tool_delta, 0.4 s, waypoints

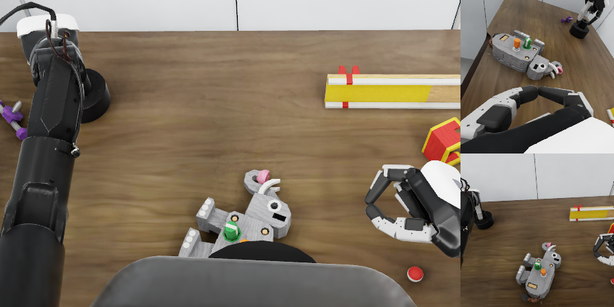R 141 746 369, -87 46 16, 4 -27 96, 0, tips -5 135 174, -4 152 172, -14 122 115, -33 124 111, -52 127 109. L -310 794 649, 0 100 0, -27 0 96, 58, tips 9 101 184, 8 179 179, 17 123 114, 36 124 110, 55 127 108. Camera 864, -5 85 52, 100 6 0

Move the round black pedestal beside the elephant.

R500500500500500500500t500500500i500500500 L500500513500500499507t500501500i500499500m500500500r500500500
